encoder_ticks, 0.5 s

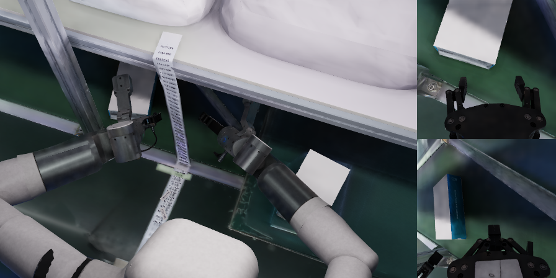R joints 59 4 -84 -62 126 7 -23, 541 196 38, 49 67 -56, 9 -68 -73, 0. L joints -38 68 57 -117 -119 2 68, 454 339 74, 59 23 -77, 52 -84 15, 70. Camera -62 -63 1279, 40 16 -90, 38 -93 0
2718,2097,1093,1342,3476,2123,1789,0,1618,2825,2695,720,697,2075,2821,70

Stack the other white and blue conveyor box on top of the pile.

2718,2097,1093,1342,3476,2123,1789,0,1680,2669,2511,898,752,1962,2766,70
